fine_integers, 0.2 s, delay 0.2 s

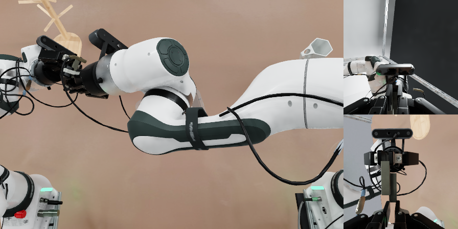R 226 284 404, 15 75 -64, -12 -63 -77, 13. L 308 280 405, -15 -76 64, 12 63 77, 13. Camera -93 20 1037, 36 1 -93, -1 -100 -1
22564,28392,40368,-22577,2179,-1058,1307,30773,28047,40465,8751,-840,-1823,1336

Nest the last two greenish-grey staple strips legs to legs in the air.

22560,28563,40460,-22544,2179,-1049,6,30534,28261,40283,8753,-817,-1819,0
